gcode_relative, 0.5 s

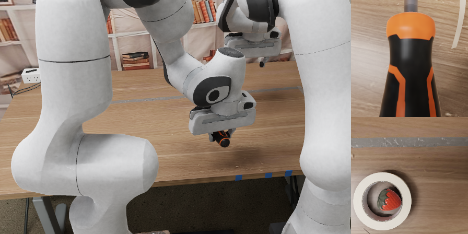R 613 -260 198, -1 0 -100, 0 -100 0, 77. L 322 -86 116, 2 3 -100, 18 -98 -2, 38. Camera -449 139 773, 80 -9 -59, -12 -99 -1

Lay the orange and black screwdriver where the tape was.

T1 G91 G1 X0.0 Y0.0 Z0.0 A0.0 B0.0 C0.0 S77.8
T2 G91 G1 X-3.3 Y-6.0 Z-50.1 A-0.1 B0.0 C-6.8 S33.1
